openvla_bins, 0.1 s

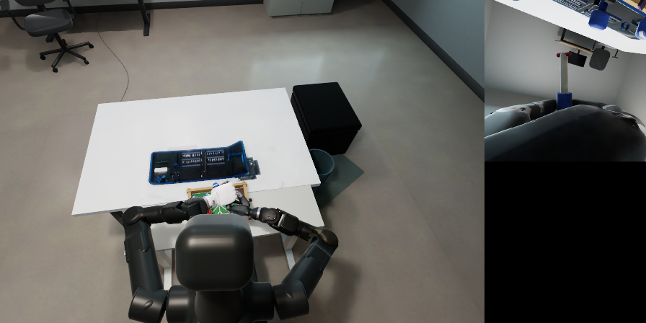R -57 142 1138, -38 -66 64, -87 50 1, 11, tips -33 91 167, -35 129 176, -33 94 115, -52 94 112, -70 99 108. L -60 136 1107, 7 -4 100, 96 -26 -8, 42, tips 3 87 165, 5 149 179, 14 99 111, 32 102 111, 50 107 111. Camera 1237, 2 -57 -82

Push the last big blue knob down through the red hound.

126 128 132 127 129 135 10 128 128 128 128 128 128 128 128 128 128 128 128 128 128 128 127 128 120 128 127 128 139 128 128 128 128 128 128 128 128 128 128 128 128 128 128 128
